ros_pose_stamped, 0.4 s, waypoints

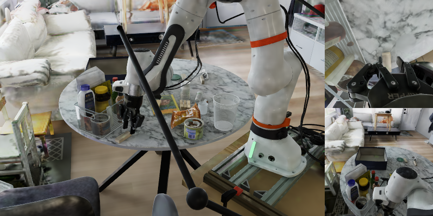R 463 281 36, 7 18 -98, -100 3 -7, 47. Camera -421 947 751, 62 -61 -49, -70 -71 -1
pose: {position: {x: 0.4629, y: 0.2808, z: 0.0360}, orientation: {x: -0.696, y: 0.711, z: 0.039, w: 0.088}}
gripper: {position: 0.0469}

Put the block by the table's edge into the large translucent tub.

pose: {position: {x: 0.4672, y: 0.2860, z: 0.0134}, orientation: {x: -0.688, y: 0.720, z: 0.035, w: 0.085}}
gripper: {position: 0.0461}
